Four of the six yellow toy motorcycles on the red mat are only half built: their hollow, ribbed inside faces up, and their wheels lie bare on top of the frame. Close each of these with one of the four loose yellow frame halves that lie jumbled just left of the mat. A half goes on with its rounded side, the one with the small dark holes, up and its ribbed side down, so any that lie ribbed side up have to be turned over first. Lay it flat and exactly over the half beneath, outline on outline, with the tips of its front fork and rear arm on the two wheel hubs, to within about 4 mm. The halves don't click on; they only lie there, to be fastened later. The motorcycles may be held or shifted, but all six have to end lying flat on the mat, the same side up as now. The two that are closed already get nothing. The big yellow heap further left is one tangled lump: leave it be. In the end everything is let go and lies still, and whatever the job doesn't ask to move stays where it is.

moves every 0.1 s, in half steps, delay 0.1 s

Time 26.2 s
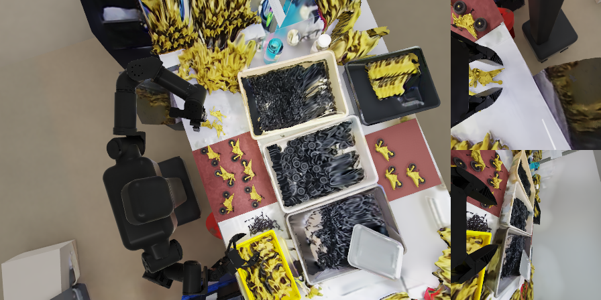C585 R533829177579526556558499418094e416853141 L462878319500600500517500599058e409776350

L499506498
L501504497
L502502499500500500475
L500500500500500500475
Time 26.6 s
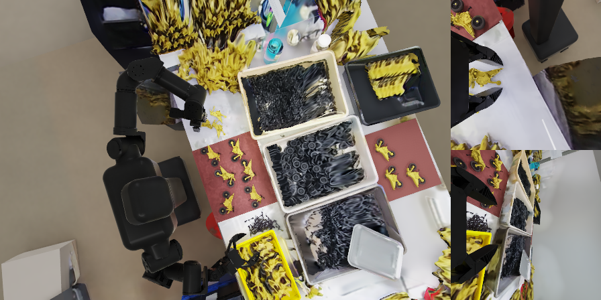C585 R533829177579526556558499418094e416853141 L462879319500600500517500599053e410777351

L500500500500500500481
L500500500500500500488
L500500500500500500488
L500500500500500500488
L500494500
L500488500
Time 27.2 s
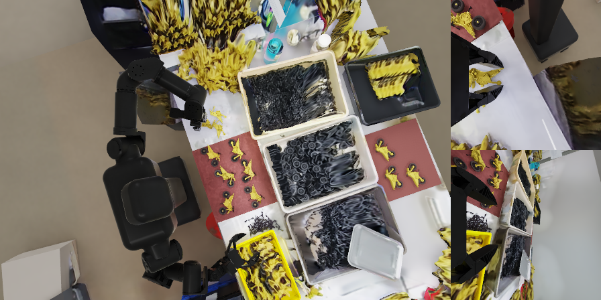C585 R533829177579526556558499418094e416853141 L462879318500600500517500599045e410776350

L500476500
L500468500
L502458499
L503450501
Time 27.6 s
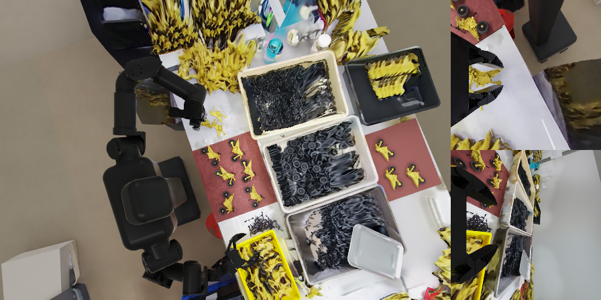C585 R533829177579526556558499418094e416853141 L461873318499600500517500599045e409775350

L505468502
L505488502
hold
hold
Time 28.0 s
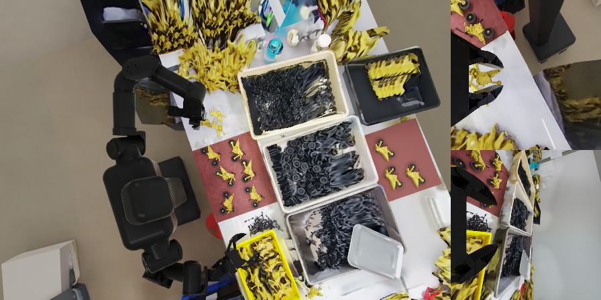C585 R533829177579526556558499418094e417853141 L462869318500600500517500599045e407773350

R501498525497492503465 L504480494493492498490
R500496549494484508465 L508462487488484496490
R500488566493472509470 L514456486483476495490
R502486570493466509485e603476438 L515458482479472495490
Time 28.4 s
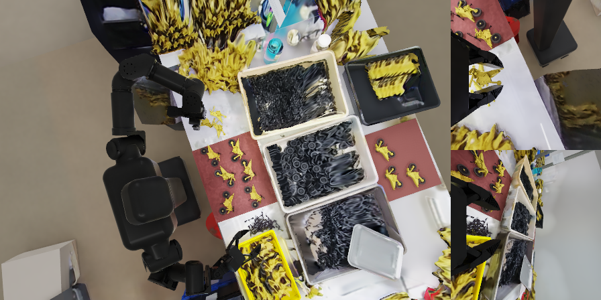C585 R533828186570532563567500426063e427852136 L463863315501600491507508599045e404773351

R499492568493464511500e590468438 L519462481479468495490
R495500563495464510500 L519466476477468495490
R489504564498462507500 L520470474478470497490
R481510564500462506500 L521474471477470500490
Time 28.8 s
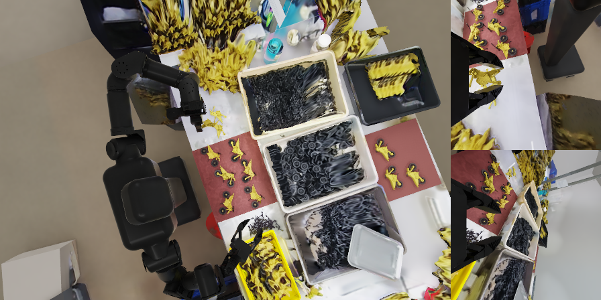C585 R531827200548538579585503447061e442847126 L466856310508597476485525596045e398775351

R473520561505464507500 L523478470477472502490
R468524558506462506500 L523480468475472502490
R465530551508464506500e499480475 L522482467475472502490
R464532547511464502500 L522484467476472504490
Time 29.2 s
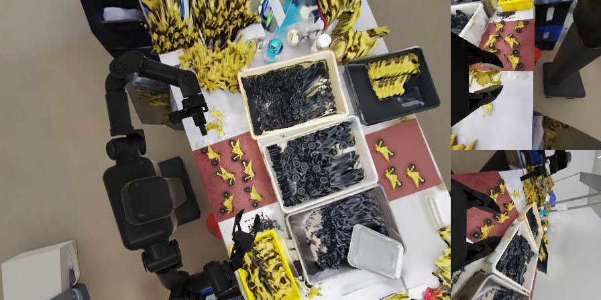C585 R525830212524535590596507472061e446843121 L472851303513591461465541584045e395777352

R459536546514464503500 L521484463475472507490
R460536548516466503500 L521486463473474508490
R460532548520468501500 L521486463473476508490
R463530550522470501500 L521486463474476509490
